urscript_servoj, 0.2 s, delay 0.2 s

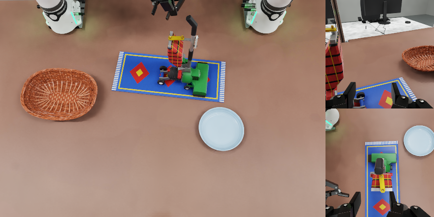R joints -6 37 91 -81 -34 96 -3, 315 44 479, 0 25 -97, 99 -11 -3, 50. L joints -64 -2 -29 -141 88 121 -135, 169 -6 271, 84 -37 -40, -41 -91 -2, 59. Camera 844 27 1039, -33 -2 -94, -2 100 -2
servoj([-0.1036, 0.6384, 1.5885, -1.4078, -0.5907, 1.6670, -0.0518]) # right
rq_move(112) # right
servoj([-1.1127, -0.0382, -0.5144, -2.4577, 1.5320, 2.1148, -2.3512]) # left
rq_move(85) # left

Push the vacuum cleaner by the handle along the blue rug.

servoj([-0.1087, 0.6094, 1.5717, -1.4158, -0.5733, 1.6821, -0.0668]) # right
rq_move(113) # right
rq_move(83) # left
